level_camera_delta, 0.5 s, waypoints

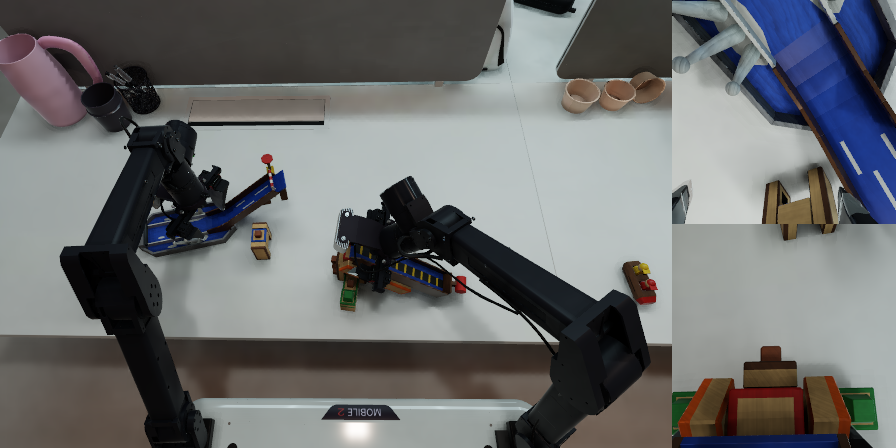R 9 749 316, -61 78 10, 15 0 99, 67. L -296 764 406, 8 100 -6, 42 2 91, 74. Camera 865, -4 89 46, 100 4 0

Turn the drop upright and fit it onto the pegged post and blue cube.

R500500500500500500459 L507494501510566470501
